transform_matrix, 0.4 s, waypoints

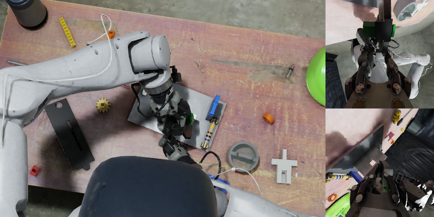R 286 -10 113, 65 51 -57, 13 66 74, 0. L 303 -35 212, -57 -40 -72, 18 -91 36, 26. Camera 181 -15 1303, 15 2 -99, 15 -99 0
right matrix: -0.749 0.133 0.649 0.286 0.557 0.657 0.508 -0.010 -0.359 0.742 -0.566 0.113; gripper: 0.000
left matrix: 0.802 0.183 -0.569 0.303 -0.073 -0.915 -0.397 -0.035 -0.593 0.360 -0.720 0.212; gripper: 0.026

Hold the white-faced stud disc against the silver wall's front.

right matrix: -0.754 0.133 0.643 0.276 0.554 0.655 0.514 -0.008 -0.353 0.744 -0.568 0.113
left matrix: 0.669 0.577 -0.469 0.344 0.144 -0.720 -0.679 -0.016 -0.730 0.386 -0.564 0.225; gripper: 0.000
